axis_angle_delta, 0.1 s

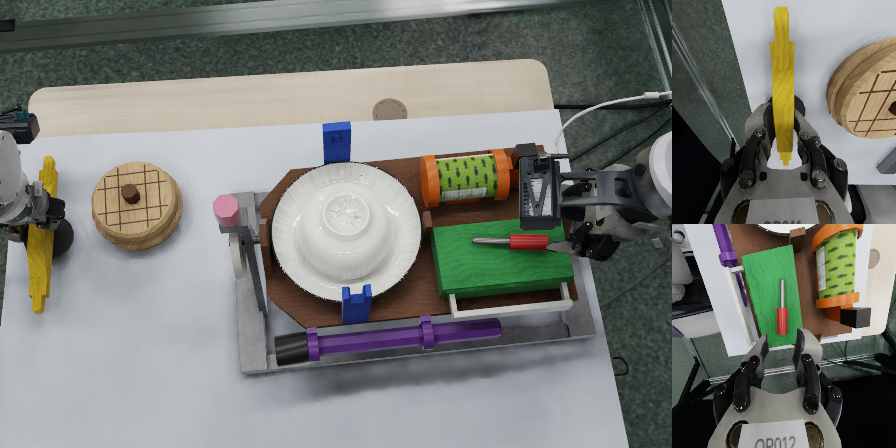R 429 -203 205, 7 43 -90, 99 -15 1, 35. L 550 426 42, 16 1 -99, 0 -100 -1, 24. Camera 129 62 1014, 37 -3 -93, -7 -100 0

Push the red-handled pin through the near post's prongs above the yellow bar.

right position: 0.0 0.0 0.0; gripper: 3.4
left position: -0.9 -1.0 4.6; rotation: -0.04 1.00 0.02 3.0; gripper: 0.0
